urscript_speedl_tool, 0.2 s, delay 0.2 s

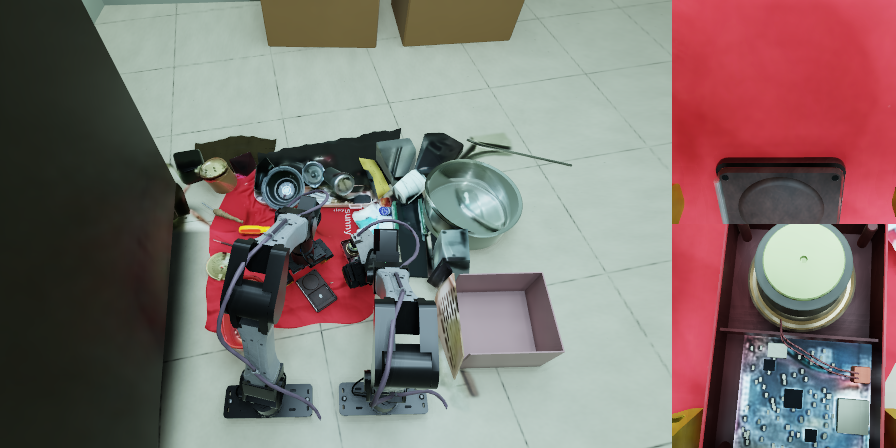R 59 944 472, -24 83 50, 91 2 40, 70. L -98 961 474, -1 100 1, 82 0 57, 92. Camera 997, -1 84 54, 100 2 0

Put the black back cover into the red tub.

speedl(in_tool([0.001, 0.002, 0.000, 0.01, -0.02, 0.00]), a=5) # right
rq_move(93) # right
speedl(in_tool([-0.001, -0.001, 0.031, 0.00, -0.01, 0.01]), a=5) # left
rq_move(5) # left
